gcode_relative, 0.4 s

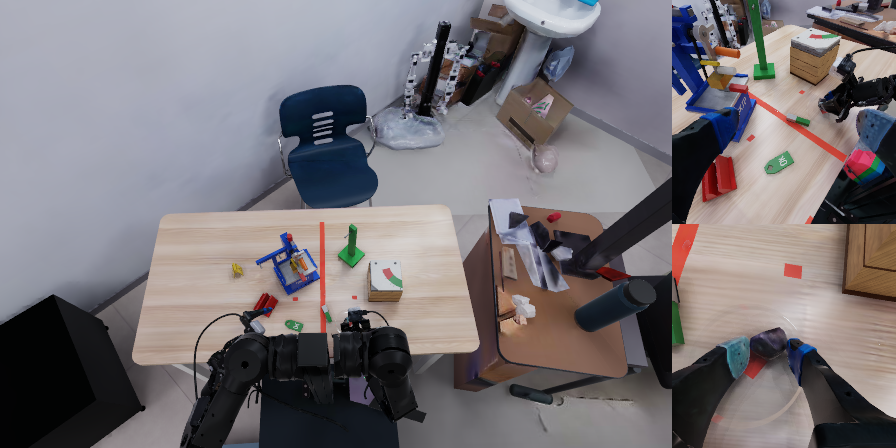R 213 -104 17, 74 8 -67, 12 -99 2, 29. L 145 123 232, 62 -75 -24, -77 -63 -4, 94. Camera -178 -35 1368, 50 -1 -87, -3 -100 0

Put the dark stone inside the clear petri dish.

T1 G91 G1 X0.9 Y-0.7 Z0.0 A0.0 B-0.1 C-0.1 S0.0
